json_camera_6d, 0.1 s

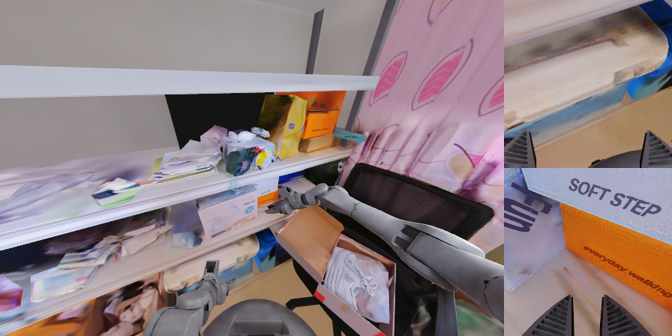R 99 246 841, -64 39 66, 49 -46 74, 31. L -140 495 618, 1 47 88, 100 1 -1, 119. Base. Camera 891, 0 -86 -50
{"right": {"position": [0.099, 0.246, 0.841], "rotation": [-0.591, -0.800, -0.102, 0.488, -0.455, 0.745], "gripper": 0.031}, "left": {"position": [-0.140, 0.495, 0.618], "rotation": [0.010, -0.884, 0.468, 1.000, 0.006, -0.010], "gripper": 0.119}, "base": [0.000, 0.000, 0.000]}

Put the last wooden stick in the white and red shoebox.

{"right": {"position": [0.103, 0.260, 0.838], "rotation": [-0.599, -0.797, -0.082, 0.487, -0.444, 0.752], "gripper": 0.031}, "left": {"position": [-0.140, 0.495, 0.618], "rotation": [0.010, -0.883, 0.469, 1.000, 0.006, -0.010], "gripper": 0.119}, "base": [0.000, 0.000, 0.000]}
